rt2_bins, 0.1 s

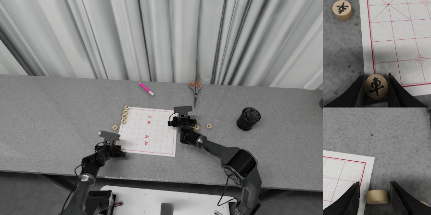R 420 -25 32, 75 12 -65, 16 -99 -1, 36. L 236 287 21, 59 -10 -80, -17 -99 0, 25. Camera -116 43 905, 56 3 -82, 6 -100 0

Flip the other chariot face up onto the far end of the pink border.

0 128 128 128 128 128 128 164 128 128 128 128 128 128 210
